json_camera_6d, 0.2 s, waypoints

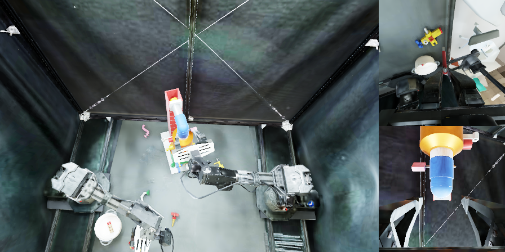R -11 34 904, -28 -55 79, -95 25 -17, 61. L -232 470 945, -49 61 62, 0 71 -70, 11. Camera 1226, 4 -44 -90
{"right": {"position": [-0.011, 0.034, 0.904], "rotation": [0.104, 0.800, 0.592, -0.955, 0.247, -0.166], "gripper": 0.061}, "left": {"position": [-0.232, 0.470, 0.945], "rotation": [0.873, 0.344, 0.346, -0.001, 0.710, -0.704], "gripper": 0.011}}

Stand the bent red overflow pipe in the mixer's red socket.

{"right": {"position": [-0.012, 0.034, 0.904], "rotation": [0.104, 0.800, 0.591, -0.955, 0.247, -0.166], "gripper": 0.062}, "left": {"position": [-0.223, 0.472, 0.948], "rotation": [0.863, 0.214, 0.459, 0.120, 0.794, -0.596], "gripper": 0.000}}
